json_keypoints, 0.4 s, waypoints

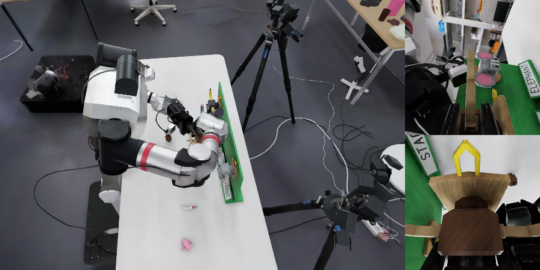R 327 56 272, -10 58 -81, -99 1 13, 57. L 275 36 258, 45 -89 5, -13 -11 -99, 22. Camera 231 -695 1285, 7 57 -82, 99 -13 0
{"right": {"points": [338.7, -13.4, 369.8, 365.1, 55.6, 267.6, 288.4, 56.0, 277.3]}, "left": {"points": [221.4, 143.1, 252.1, 272.3, 33.5, 237.1, 277.6, 38.2, 278.0]}}

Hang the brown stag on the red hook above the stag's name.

{"right": {"points": [340.1, -14.5, 368.8, 346.8, 54.1, 268.9, 310.4, 54.4, 273.4]}, "left": {"points": [215.1, 157.7, 262.5, 265.9, 48.0, 246.6, 271.3, 52.8, 289.1]}}
